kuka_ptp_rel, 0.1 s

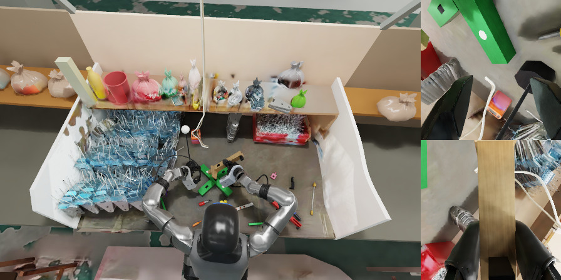R joints -111 -60 103 -18 -10 24 18, 380 -13 163, 71 50 -49, 8 64 77, 26. L joints -83 73 -81 15 31 -32 -19, 369 143 80, 52 -43 -74, -16 80 -58, 57. Camera -134 31 1120, 56 4 -83, 7 -100 1

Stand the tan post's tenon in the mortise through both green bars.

R: PTP_REL {A1 -1.56, A2 0.06, A3 1.46, A4 0.60, A5 -3.49, A6 -2.93, A7 -0.39}
R: GRIP(0.0)
L: GRIP(57.7)
